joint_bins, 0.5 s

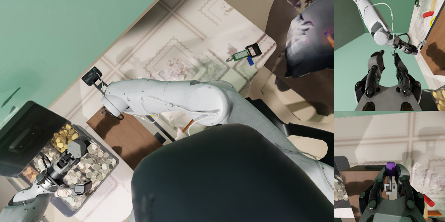R joints 2 -111 -43 -49 47 32 23, 486 163 111, 41 22 -88, 46 -89 -1, 23. L joints 100 -9 -55 -95 103 57 53, 289 278 268, 46 -88 10, 5 -8 -100, 27. Camera 190 20 1054, 15 -5 -99, -32 -95 0

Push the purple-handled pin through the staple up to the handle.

116 128 140 135 108 132 135 0 128 128 128 128 128 128 128 55
